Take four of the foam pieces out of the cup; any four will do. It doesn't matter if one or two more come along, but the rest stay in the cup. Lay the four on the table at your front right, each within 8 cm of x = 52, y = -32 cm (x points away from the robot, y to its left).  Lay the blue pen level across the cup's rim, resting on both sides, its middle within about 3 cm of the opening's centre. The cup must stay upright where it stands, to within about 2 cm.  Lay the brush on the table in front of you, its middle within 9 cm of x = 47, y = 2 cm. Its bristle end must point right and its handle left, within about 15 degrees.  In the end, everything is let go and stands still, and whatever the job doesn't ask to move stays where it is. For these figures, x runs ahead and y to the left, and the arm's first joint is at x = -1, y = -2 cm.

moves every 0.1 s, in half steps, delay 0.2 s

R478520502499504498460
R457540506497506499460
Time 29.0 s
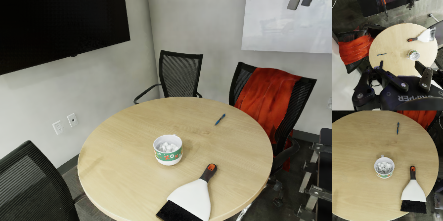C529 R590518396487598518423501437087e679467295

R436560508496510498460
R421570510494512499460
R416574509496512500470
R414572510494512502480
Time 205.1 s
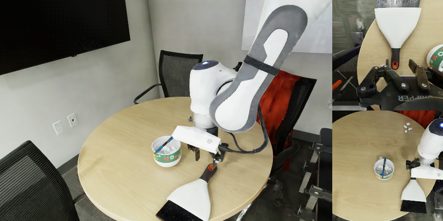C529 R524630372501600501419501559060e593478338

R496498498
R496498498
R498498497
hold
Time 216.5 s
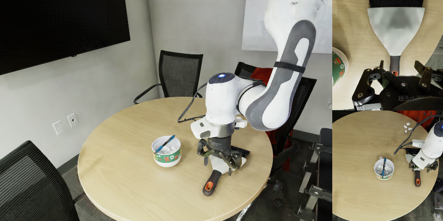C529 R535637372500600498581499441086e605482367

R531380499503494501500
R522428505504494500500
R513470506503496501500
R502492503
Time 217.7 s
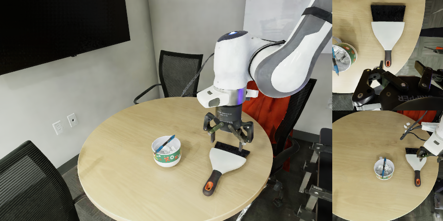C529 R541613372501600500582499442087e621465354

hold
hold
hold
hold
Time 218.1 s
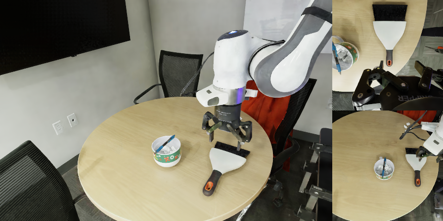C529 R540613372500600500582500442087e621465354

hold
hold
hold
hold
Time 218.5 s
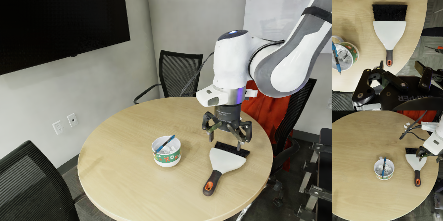C529 R540613372500600500582500442087e621465354

hold
hold
hold
hold
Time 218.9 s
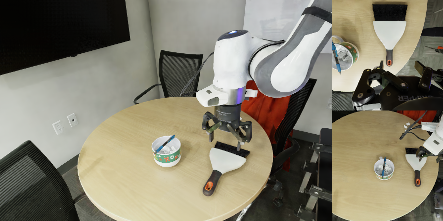C529 R540613372500600500582500443087e621465354

hold
hold
hold
hold
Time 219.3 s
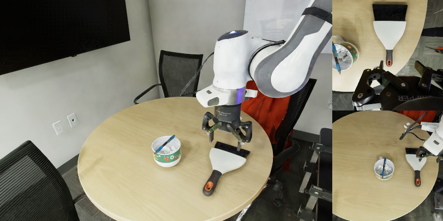C529 R540613372500600500582500443087e620465354

done
